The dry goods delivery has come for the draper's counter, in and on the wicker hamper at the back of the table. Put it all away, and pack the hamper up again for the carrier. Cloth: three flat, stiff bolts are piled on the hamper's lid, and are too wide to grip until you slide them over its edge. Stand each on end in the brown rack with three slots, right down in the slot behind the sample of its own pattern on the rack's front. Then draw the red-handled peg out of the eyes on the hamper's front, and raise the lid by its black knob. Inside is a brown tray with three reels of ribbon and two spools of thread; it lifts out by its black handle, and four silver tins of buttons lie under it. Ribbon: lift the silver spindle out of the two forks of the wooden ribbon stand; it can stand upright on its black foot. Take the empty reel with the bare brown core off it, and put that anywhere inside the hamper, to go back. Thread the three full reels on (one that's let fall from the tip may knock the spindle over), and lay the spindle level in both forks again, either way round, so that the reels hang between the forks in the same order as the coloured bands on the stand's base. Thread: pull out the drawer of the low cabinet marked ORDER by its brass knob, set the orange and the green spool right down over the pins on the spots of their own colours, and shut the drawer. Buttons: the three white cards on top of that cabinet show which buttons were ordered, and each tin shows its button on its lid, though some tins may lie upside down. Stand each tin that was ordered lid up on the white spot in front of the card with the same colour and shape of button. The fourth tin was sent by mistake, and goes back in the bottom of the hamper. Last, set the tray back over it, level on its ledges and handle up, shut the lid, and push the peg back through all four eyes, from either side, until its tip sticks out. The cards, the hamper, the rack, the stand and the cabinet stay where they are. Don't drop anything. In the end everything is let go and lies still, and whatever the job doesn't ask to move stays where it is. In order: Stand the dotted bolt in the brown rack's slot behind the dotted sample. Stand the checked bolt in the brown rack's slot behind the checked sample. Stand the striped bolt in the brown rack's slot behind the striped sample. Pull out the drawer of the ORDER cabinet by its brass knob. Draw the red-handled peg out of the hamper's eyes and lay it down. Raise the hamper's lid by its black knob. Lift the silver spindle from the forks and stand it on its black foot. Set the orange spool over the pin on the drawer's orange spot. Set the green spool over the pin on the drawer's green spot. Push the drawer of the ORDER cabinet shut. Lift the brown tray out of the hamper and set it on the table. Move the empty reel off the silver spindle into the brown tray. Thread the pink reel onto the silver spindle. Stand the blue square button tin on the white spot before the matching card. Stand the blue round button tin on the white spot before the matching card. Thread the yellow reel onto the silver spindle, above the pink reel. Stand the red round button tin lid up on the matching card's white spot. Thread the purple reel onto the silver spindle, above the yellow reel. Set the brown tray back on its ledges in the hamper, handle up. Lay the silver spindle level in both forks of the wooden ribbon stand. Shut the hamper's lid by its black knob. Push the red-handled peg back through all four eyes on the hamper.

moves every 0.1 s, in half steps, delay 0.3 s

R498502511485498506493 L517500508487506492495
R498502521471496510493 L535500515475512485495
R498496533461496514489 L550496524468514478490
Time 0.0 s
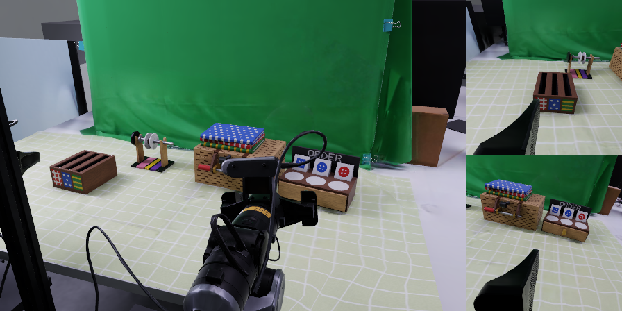C524 R517583392531522593595484472100 L380582441534519592594501465100

R498492543460494516492 L558490531466512472493
R500492553460494516486 L566490540465508471488
R501494562459494514489 L572492545464504469491
R502494574462496512480 L577492549468500468486
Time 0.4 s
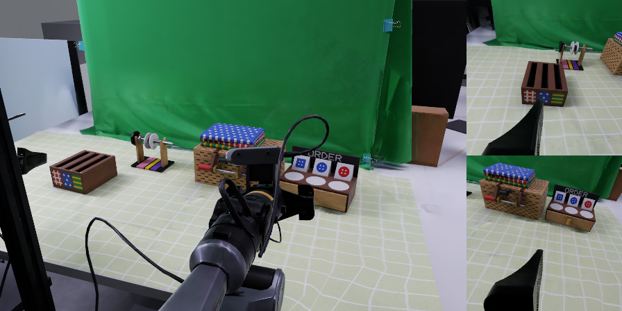C524 R517584395528539588596486476089 L385584443541531585591492459091

R504494580465496512485 L578492551472496466490
R504494565472498509492 L562492540481496472495
R505494567476498507481 L559492540484494472490
R503496575477498509482 L562494540484494472490
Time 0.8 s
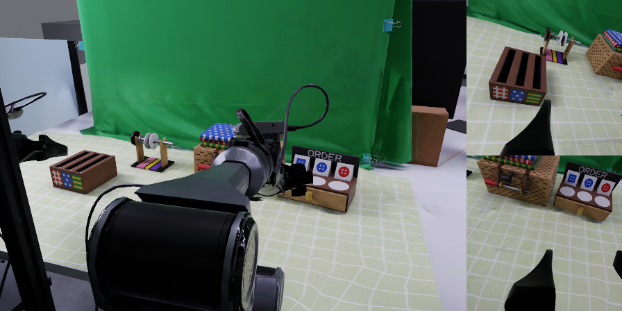C524 R517584405521561577598489482067 L397585449550542576586471459075

R503496583477498509490 L567494541484494472494
R503496585478500508480 L570494542487494470489
R503498585481500508481 L570494542490492471490
R503498585483502507490 L569494540490492471495
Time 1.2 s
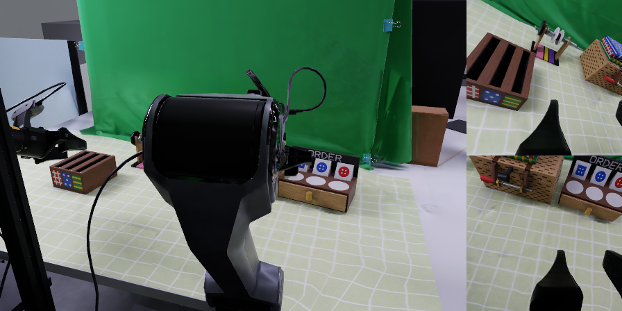C524 R518583417517573567598492484045 L406585455553544572583454467063

R504498587485500506482 L568496538491492470490
R502496588486502505482 L568494538490490468490
R504496584488502503491 L565494538492490467495
R503496585491502504491 L565494538493490468495
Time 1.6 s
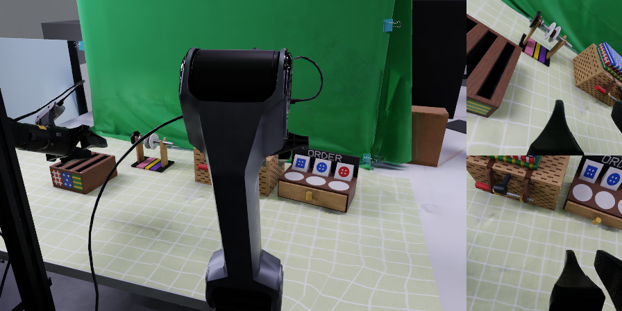C524 R519584431514581558599494484023 L417587461556544570577442475052

R504496587492502503492 L564494536495490467495
R504496584492502503500 L563494535495490467500
R503496585494504502500 L560494534493490466500
R503496585496504501500 L558494535493490466500
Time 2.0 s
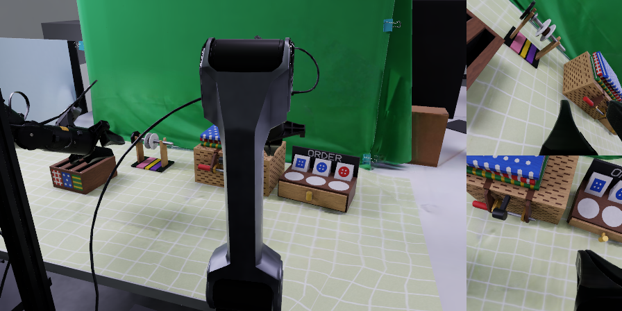C524 R519583445512585552599496484000 L427588467558539571568429483042

R503496583497504502500 L555494535493492466500
R504496584498504501500 L556494532496492466500
R506494586500504500500 L556494532497492463500
R504494584501504502500 L555494528498494465500
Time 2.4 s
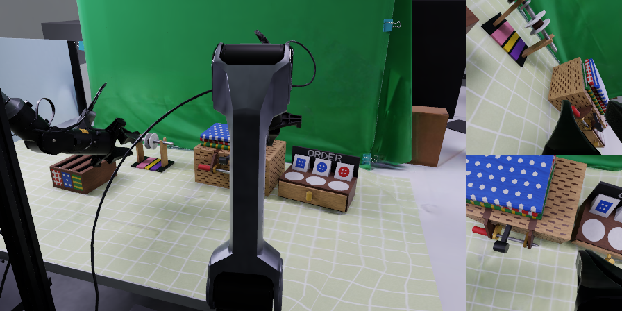C524 R520583460511586549598497482000 L437589472561533572557418490041

R504494584503504501500 L554492529498494465500
R504494584506506501500 L554492529498494465500
R502492581506506501500 L550492526499494467500
R500494553 L534492518500496476500
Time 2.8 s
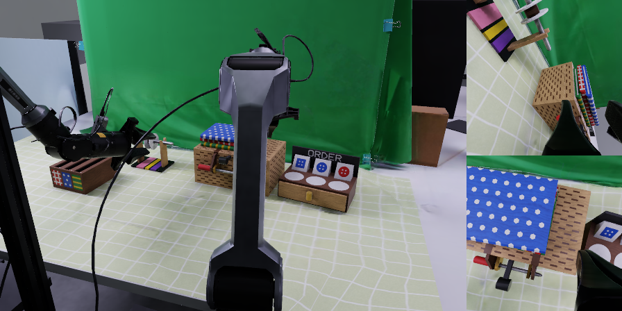C524 R521583474511586549598499479000 L445590477562525574542409495041

R500496524 L532492519499496474500
R500496507 L536492521500496471500
R499494503 L539492522498496470500
R501494502 L530492516500496476500
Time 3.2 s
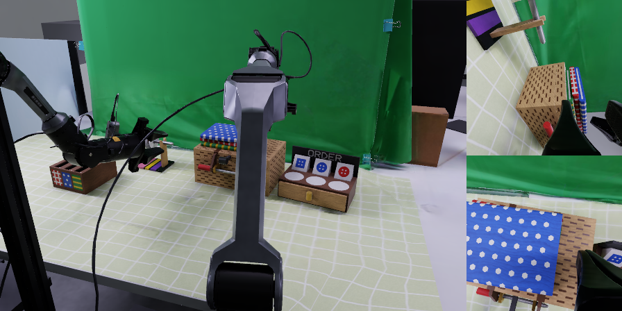C524 R522583486512586550597500477000 L453591481564517575528404497041

R501496502 L525492515501498480500
L521494512502498482500
L519494514502498482500
L518494512501498484500
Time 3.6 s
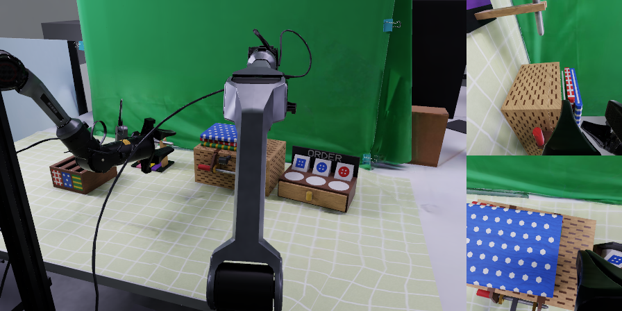C524 R522583486512585550597500476000 L458591484564509576516401499041

R500500500 L518492509501498484500
R501498502 L520492508501498484500
L519492506501500484500
L512492506502498489500
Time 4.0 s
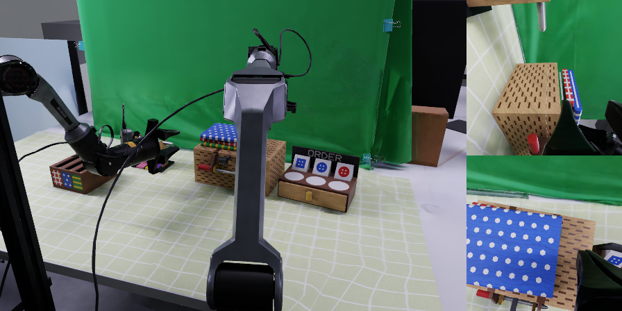C524 R522583486513585551597500476000 L461592486564505577509400499041

L505492504502498492500
L503492501
L503494501
L503494501
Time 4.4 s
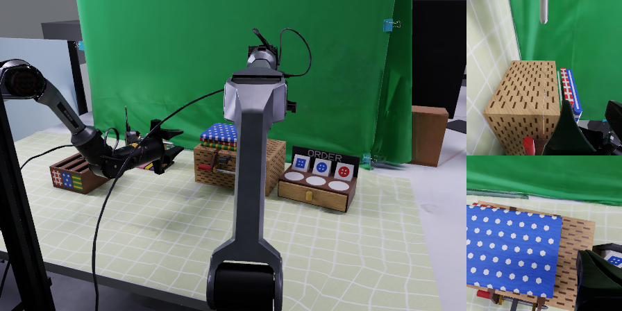C524 R522583486513585551597500476000 L463592487564502577503400500041

L501494502
L501494502
L500496500
hold
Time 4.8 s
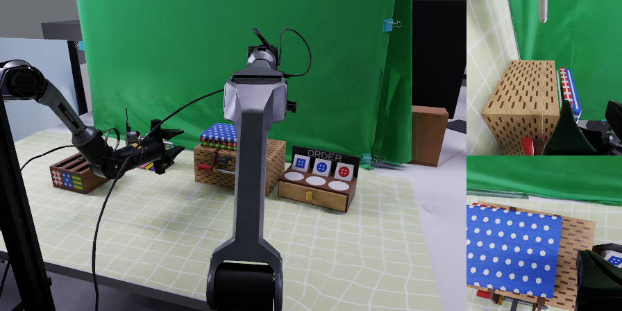C524 R522583486513585551597500476000 L463591487564501577502400499041

hold
hold
hold
R497516499503498501500
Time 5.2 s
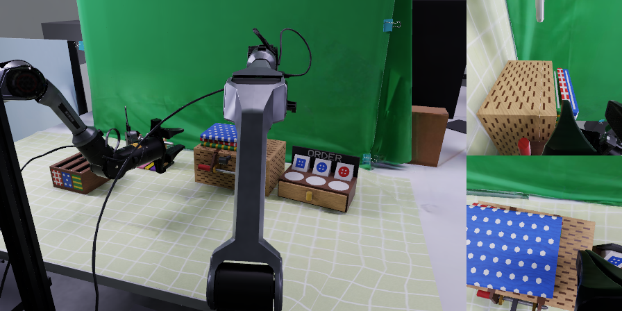C524 R522582486513585551597500476000 L464591487564499577501400499041

R494530502
R497540502
R498536504
R498518504
R499504503
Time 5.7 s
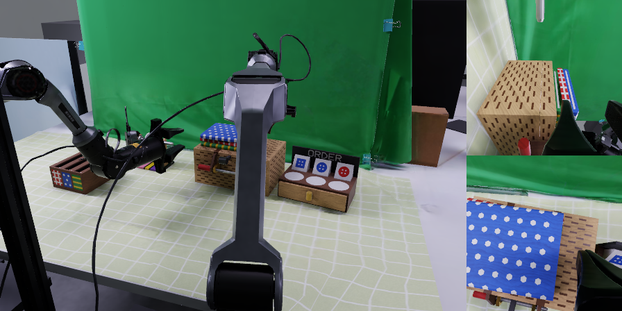C524 R522586486512586550597500477000 L464591487564499577501400499041

R499494503
R499492503
R498494501
R500496500
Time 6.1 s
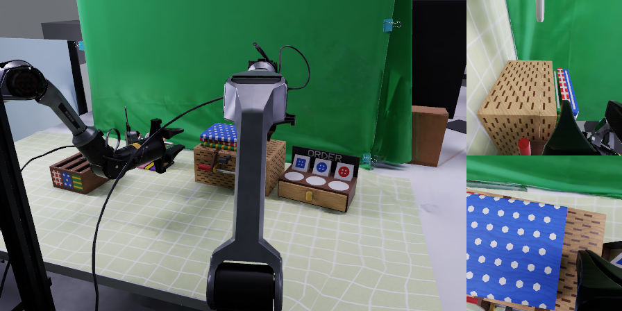C524 R521591486512586550597500477000 L464591487564499577501400499041

R492498503500500500500
R482500505
R474500508
R472502509
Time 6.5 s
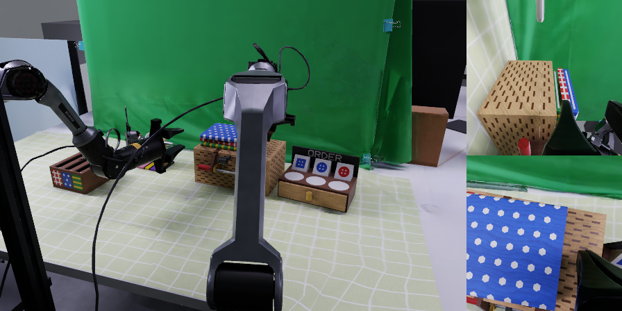C524 R521591486512586550597500477000 L464591487564499577501400499041

R474504508
R474504508
R474504508
R472504509
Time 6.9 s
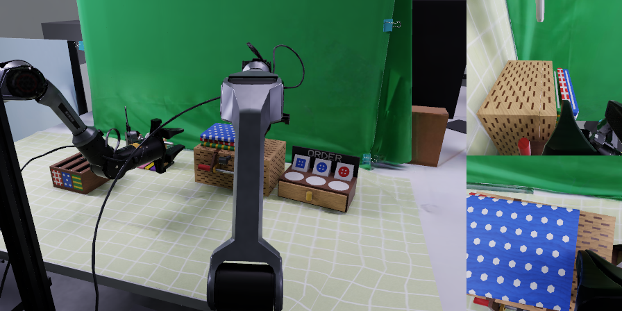C524 R518590488512585551597500477000 L464591487564499577501400499041

R470504509
R468504507
R468506507
R470506509
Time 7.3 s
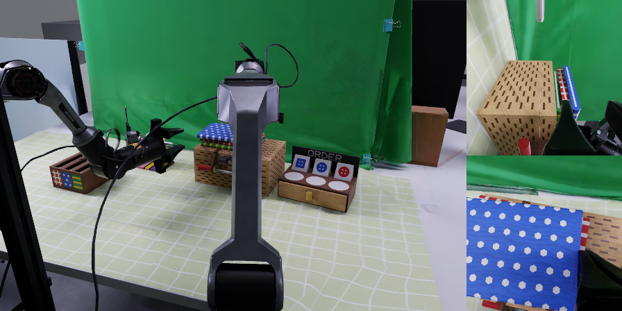C524 R514590489512585551597500477000 L464591487564499577501400499041

R470504509
R471506508
R476506504
R479506505
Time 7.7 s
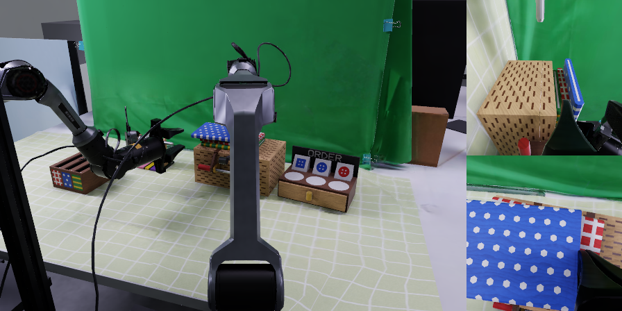C524 R510590491512585551597500477000 L464591487564499577501400499041

R479506505
R479506505
R482506502
R487504502
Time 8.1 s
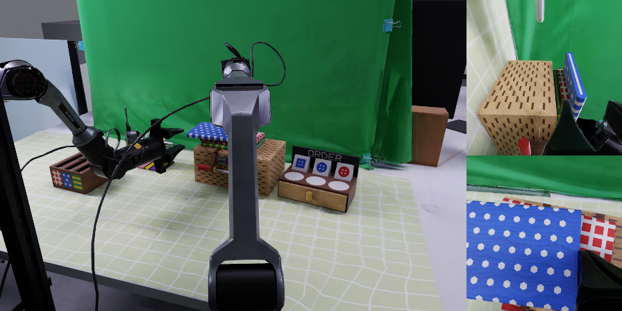C524 R507590492513585551597500477000 L464591487564499577501400499041

R491502501
R496504501
R496504501
R496504501
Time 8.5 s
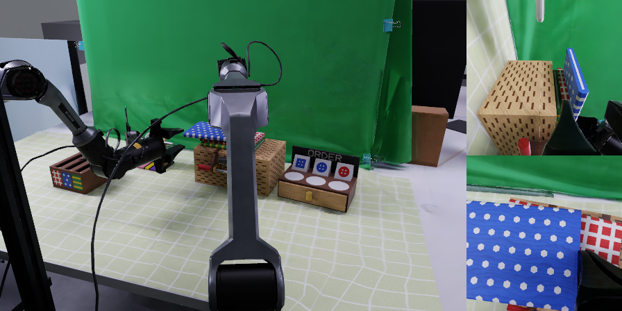C524 R505590493513585551597500477000 L464591487564499577501400499041

R494504499
R494504499
R497502499
R497504499
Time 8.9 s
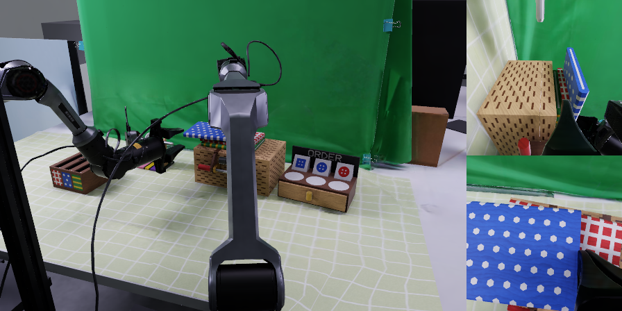C524 R505590493513585551597499477000 L464591487564499577501400499041

R497502499
hold
R519484492501500502500 L512502514499498503494
R541466486 L524502525501496504494
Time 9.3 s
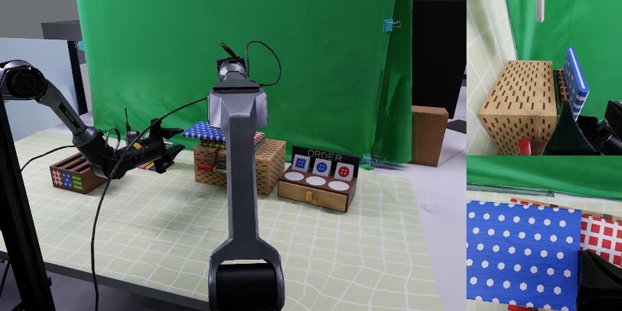C524 R504590493513585550597499477000 L464591487564499577501400499041

R562472477504502502500 L534502535501494504492
R583480469506506501500 L535502537499494506494
R591494467504510499500 L535502537498494504500
R589500468504510499500 L537500536498494504500
R560496478506506501500 L526502523
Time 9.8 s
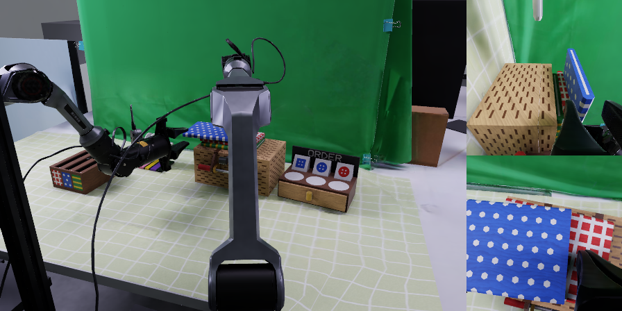C524 R508588490512586550597500477000 L467590491562499579501400498032

R535490491506504501500 L515504511
R516486499507502500500 L507504503
R510486500507500500500 L506502501
R507488500504500499500 L506502501499500503470
